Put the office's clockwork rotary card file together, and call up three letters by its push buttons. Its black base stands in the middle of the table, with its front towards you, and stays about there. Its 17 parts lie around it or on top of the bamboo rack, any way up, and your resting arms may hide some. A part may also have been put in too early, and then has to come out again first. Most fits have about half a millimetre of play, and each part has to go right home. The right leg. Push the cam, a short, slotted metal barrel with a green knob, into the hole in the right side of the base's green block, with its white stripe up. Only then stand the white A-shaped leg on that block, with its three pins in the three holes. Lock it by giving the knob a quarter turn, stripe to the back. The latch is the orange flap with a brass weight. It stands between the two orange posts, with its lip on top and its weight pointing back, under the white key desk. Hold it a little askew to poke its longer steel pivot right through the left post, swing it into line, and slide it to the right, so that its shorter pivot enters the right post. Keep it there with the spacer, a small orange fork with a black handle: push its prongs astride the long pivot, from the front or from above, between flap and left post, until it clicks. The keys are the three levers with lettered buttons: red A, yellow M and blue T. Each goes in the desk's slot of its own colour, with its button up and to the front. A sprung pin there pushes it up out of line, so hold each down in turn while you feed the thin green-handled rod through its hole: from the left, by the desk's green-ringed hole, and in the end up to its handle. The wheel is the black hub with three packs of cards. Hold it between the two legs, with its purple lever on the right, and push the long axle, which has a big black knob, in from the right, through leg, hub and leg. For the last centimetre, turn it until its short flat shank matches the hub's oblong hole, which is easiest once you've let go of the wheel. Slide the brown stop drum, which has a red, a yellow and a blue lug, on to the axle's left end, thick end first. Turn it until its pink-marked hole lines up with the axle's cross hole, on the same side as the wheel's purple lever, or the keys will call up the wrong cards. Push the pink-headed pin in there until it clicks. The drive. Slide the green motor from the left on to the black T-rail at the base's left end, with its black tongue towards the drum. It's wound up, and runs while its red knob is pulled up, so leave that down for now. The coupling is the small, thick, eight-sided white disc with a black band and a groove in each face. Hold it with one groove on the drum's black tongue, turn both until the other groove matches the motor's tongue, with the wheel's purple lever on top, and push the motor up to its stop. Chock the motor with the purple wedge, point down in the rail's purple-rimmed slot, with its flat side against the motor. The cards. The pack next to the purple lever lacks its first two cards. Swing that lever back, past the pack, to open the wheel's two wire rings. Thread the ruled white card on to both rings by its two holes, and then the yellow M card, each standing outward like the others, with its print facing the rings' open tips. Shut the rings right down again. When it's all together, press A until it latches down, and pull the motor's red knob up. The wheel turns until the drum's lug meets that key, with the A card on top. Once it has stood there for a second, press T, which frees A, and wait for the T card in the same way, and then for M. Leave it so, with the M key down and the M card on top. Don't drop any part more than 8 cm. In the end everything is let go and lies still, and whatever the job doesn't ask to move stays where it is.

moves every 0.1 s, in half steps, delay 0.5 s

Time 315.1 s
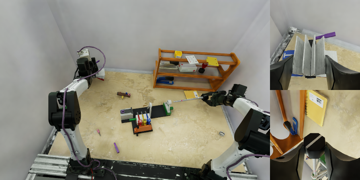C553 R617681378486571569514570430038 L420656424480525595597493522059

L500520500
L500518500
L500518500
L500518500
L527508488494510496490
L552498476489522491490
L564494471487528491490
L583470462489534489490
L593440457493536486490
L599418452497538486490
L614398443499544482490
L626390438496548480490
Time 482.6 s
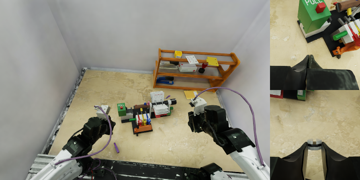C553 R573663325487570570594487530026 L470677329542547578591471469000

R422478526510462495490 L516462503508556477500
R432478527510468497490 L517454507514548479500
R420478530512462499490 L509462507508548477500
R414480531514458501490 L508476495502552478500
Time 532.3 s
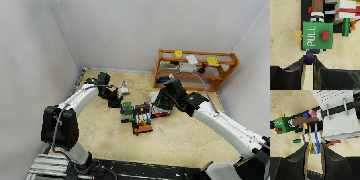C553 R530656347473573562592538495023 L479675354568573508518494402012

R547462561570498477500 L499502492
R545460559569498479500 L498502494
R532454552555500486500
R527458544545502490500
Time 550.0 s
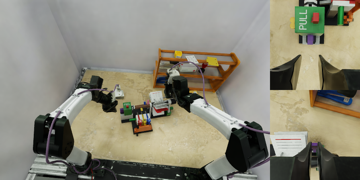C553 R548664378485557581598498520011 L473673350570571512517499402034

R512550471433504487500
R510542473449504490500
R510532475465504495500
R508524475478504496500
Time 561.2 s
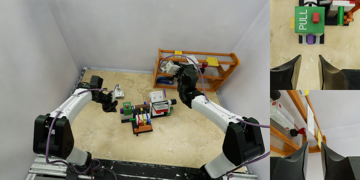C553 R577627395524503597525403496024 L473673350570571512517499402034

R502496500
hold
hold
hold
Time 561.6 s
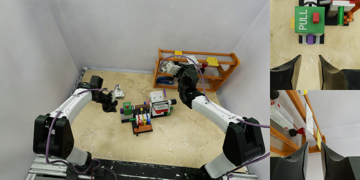C553 R578627394524502597525403495024 L473673350570571512517499402034

hold
hold
R503508512499498486500
R506512524500496470500
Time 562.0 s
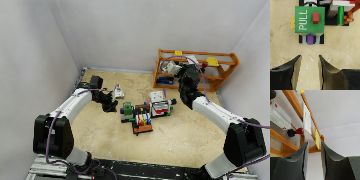C553 R579626394524499597525403493024 L473673350570571512517499402034

R509526535497496462500
R508546546495496460500
R504558550489496467500
R502558548490496473500
R499538542493498483500
R499520540497498488500
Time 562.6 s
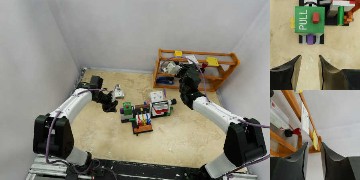C553 R580625395523497597519402492024 L473673350570571512517499402034

R496508532500498494500
R497496534
R497490534
R497492536
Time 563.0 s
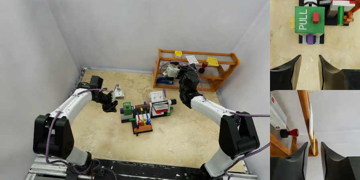C553 R582631400522497598504400496024 L473673350570571512517499402034

R499498536
R499500534
R501500534
R498500530
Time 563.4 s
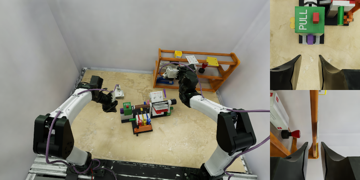C553 R583633403521498598500400498024 L473673350570571512517499402034

R496504524
R494508521
R493508519
R493508519
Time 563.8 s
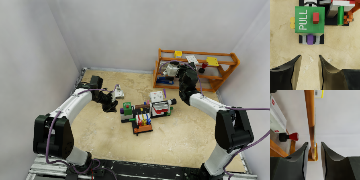C553 R583632406521497598500400497024 L473673350570571512517499402034

R493508519
R495508516
R497508508
R498504504
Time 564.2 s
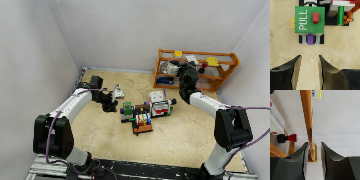C553 R584632407521496598500400496024 L473673350570571512517499402034

hold
hold
hold
hold
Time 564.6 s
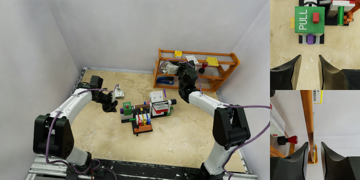C553 R583633409521497598500400497024 L473673350570571512517499402034

hold
R500500498500502500489
R500498498500502500489
R500498500500502500478
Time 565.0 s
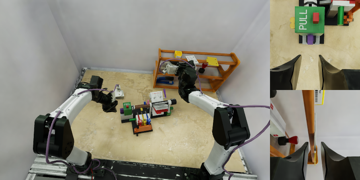C553 R583633409521497598500400497024 L473673350570571512517499402034

R500498500500502500485
R500498498500502500492
hold
hold
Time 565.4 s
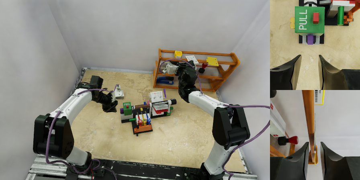C553 R583633409521497598500400497018 L473673350570571512517499402034

hold
R502494498
R502488496
R502478494
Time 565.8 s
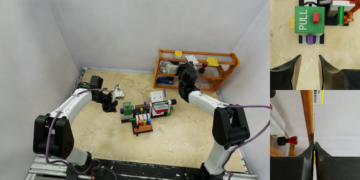C553 R583632410521497598500400497003 L473673350570571512517499402034

R501470492
R501470490
R503472490
R503472488
R503472488
R503472488
R501472488
R501472490
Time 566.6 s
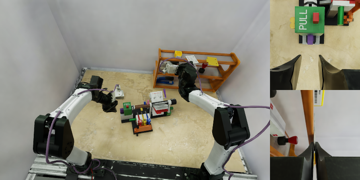C553 R583632410521499598499400499003 L473673350570571512517499402034

R501474490
R500478494506500502498
R500486496
R498496500
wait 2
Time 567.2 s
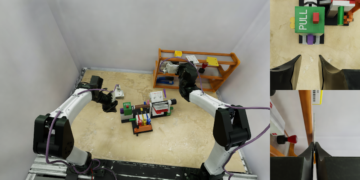C553 R583631409522499598499400499003 L473673350570571512517499402034

R496498472
R496498442
R494500424500500502498
R491510412494498506498
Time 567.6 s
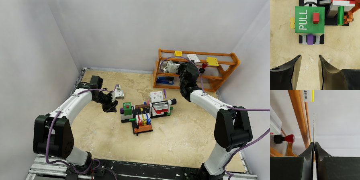C553 R584629408522498598500400498003 L473673350570571512517499402034

R487522413491494513498
R489538433487494513498
R486552447480490524498
R483560461475488534498
R479572461467484545498
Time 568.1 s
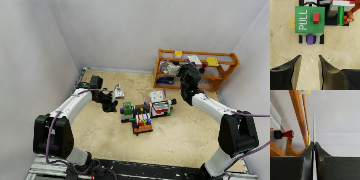C553 R583626401521496598500400496003 L473673350570571512517499402034

R475574458464482549498
R469576456462480553498
R467578458460480553498
R465578459458482555498
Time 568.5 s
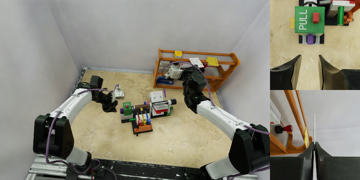C553 R581622389518498598510401496003 L473673350570571512517499402034

R463570461458484555498
R465558461460488557498
R467548458462492557498
R471546456460494557498
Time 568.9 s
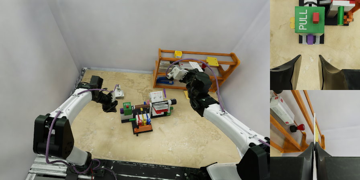C553 R579624382511510599532405506003 L473673350570571512517499402034

R473546456458496557498
R473546456456498558498
R475546456456500556498
R476546454454504556498
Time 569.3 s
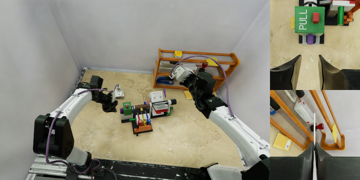C553 R575628376501525597553418520003 L473673350570571512517499402034

R476546452454504556498
R476544452454506554498
R478544452452508554498
R476542452452510552498
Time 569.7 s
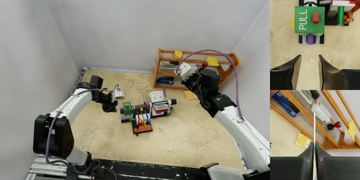C553 R572629372493535593569434530003 L473673350570571512517499402034

R476540454452510552498
R475544456450512552498
R477550458448512550498
R475550458446514550498
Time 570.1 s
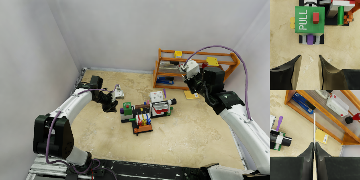C553 R569630366485546587583458537003 L473673350570571512517499402034

R475552458444514548498
R473548458444516548498
R475546458444516548498
R475544458443518546498
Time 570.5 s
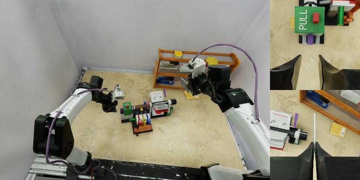C553 R567630360478554581592483536003 L473673350570571512517499402034

R475542458443518546498
R475540458441520545498
R475538458441520545498
R475536458441522545498
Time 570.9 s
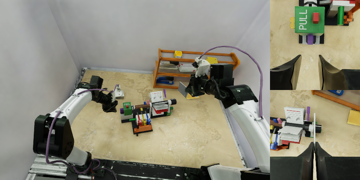C553 R564632355470563572595512529003 L473673350570571512517499402034

R477534458441522545498
R475532458441522543498
R475530458441524543498
R475528460439524541498
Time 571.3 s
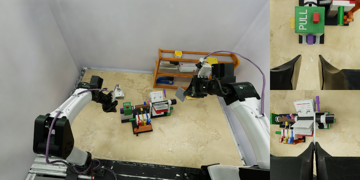C553 R562633351464569563593532518003 L473673350570571512517499402034

R477528458439524541498
R477528460439526539498 L511476487509502513509
R477528460439526539498 L520454472520502525509
R481526465448518532498 L518450473520502525507
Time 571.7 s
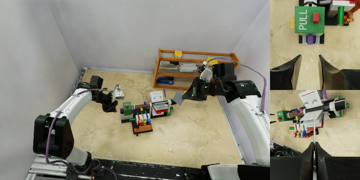C553 R560635345457573553586551498003 L473673350570571512517499402034

R483530467448518530498 L522430468526502524509
R483532467448518528498 L516426471528498524509
R483536467448516526498 L518432475526498526507
R483538465444518526498 L526422470530502526510
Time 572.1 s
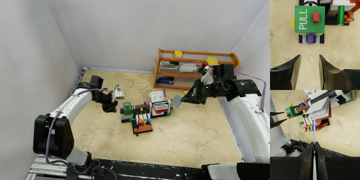C553 R557635341451575544575562478003 L474673349567573512516501401042

R483540463442518529498 L524416472534500525509
R485540463444518526498 L518420477532498524507
R485540463442518529498 L520418474534498523510
R485534463442520529498 L518416479536498523509
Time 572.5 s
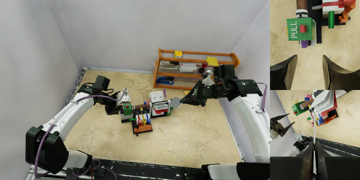C553 R556634339447575540567566466003 L479666344561578517511513401051

R485530463444518526498 L517420481536496521507
R483530461442520529498 L522420478540498521509
R481528457440522529498 L524420476542496521509
R485528461444520526498 L519430483537496517507
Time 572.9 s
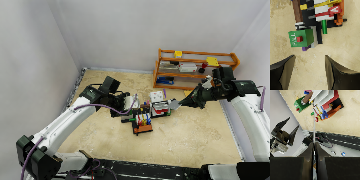C553 R555636336444575534558565452003 L486656338553581524502528404061

R485522457442522527498 L525436482541496515510
R483516455440524529498 L529448482546494519509
R482516449434526531498 L542460473552496520509
R480516449430528533498 L556466468554500520500
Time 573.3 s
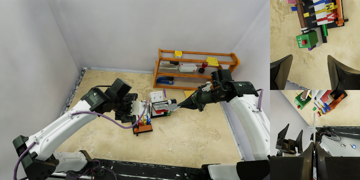C553 R553638333439575526546561435003 L493645332546582535490544411077

R480516449428530534498 L552480474555496516500
R480516449428530534498 L555490480559494512500
R480514451428530532498 L555506480559494508500
R481510455430528531498 L554518478559494508500
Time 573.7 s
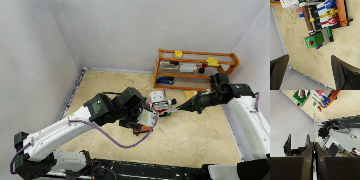C553 R551640330435573520534552422003 L501639324542578546479558421086

R485508463440522527498 L541510489546492500500
R485512467440522527498 L541512489546492498500
R485516467442522525498 L541516487546494496500
R488518469444520524498 L539516485542496497500
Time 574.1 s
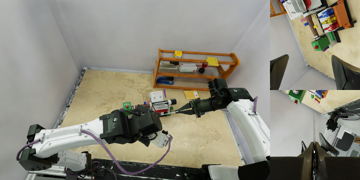C553 R549641325429570513519536409003 L510641315537571559465570438088

R488530471448520524498 L544528477544498501500
R486540475452520524498 L544526477546500500500
R486544477456518523498 L541520479544500499500
R488558481461514521498 L540520477542502501500
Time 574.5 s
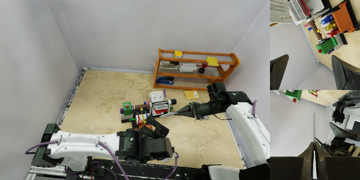C553 R547642323425566509508521403003 L516647311535562571458578453088

R489572485467510519498 L540514477540502499500
R491592485469508516498 L542516475542502499500
R493574486473506514498 L533510479534500499500
R493572485473506514498 L528508494530500500500
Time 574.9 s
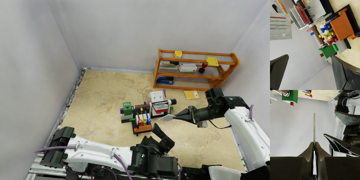C553 R547646320423563506500509400003 L522655306535554577452581465088

R495570482473504514498 L523502506526498498500
R494580474469502512498 L521500510526498496500
R494576472467502513498 L519502511524496498500
R494560474469502512498 L515500511522496498500
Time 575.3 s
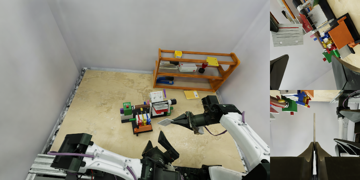C553 R546658318421561505495501400003 L529664300537543582446582481088

R494540476473502512498 L508496519518494497500
R494524478475502512498 L502492524516492497500
R494516476475502512498 L496492530514490497500
R494514474473502512498 L496492530514490497500
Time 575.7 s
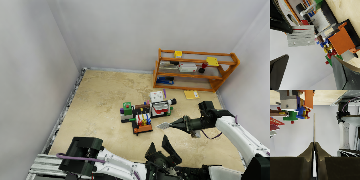C553 R546667318421561503494498400003 L533668300538539584444582488088

R494514472471502512498 L494494529512490499500
R496514470471502512498 L494494527512492499500
R496512472473502510498 L496494524512492499500
R496506480479502508498 L494494521510492499500
